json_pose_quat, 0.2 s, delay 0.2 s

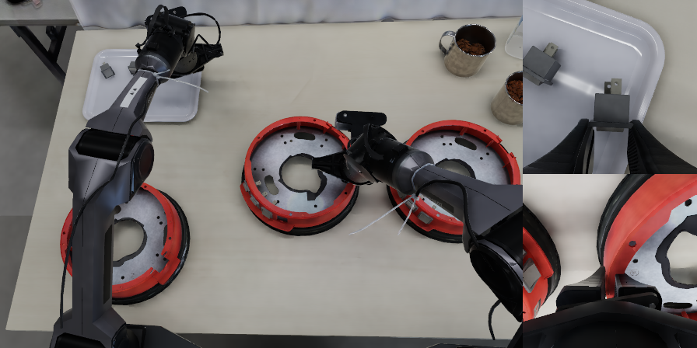R 338 -104 63, 27 -2 -96, 5 100 0, 8. L 571 251 58, 35 16 -93, 34 -94 -3, 24. Camera 0 1 853, 38 8 -92, 6 -100 -7
{"right": {"position": [0.338, -0.104, 0.063], "rotation": [0.136, 0.026, 0.990, -0.004], "gripper": 0.008}, "left": {"position": [0.571, 0.251, 0.058], "rotation": [0.048, -0.967, -0.169, -0.187], "gripper": 0.024}}

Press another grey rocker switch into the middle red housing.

{"right": {"position": [0.331, -0.105, 0.054], "rotation": [0.124, 0.021, 0.992, -0.013], "gripper": 0.000}, "left": {"position": [0.525, 0.193, 0.086], "rotation": [0.062, -0.982, -0.075, -0.164], "gripper": 0.017}}
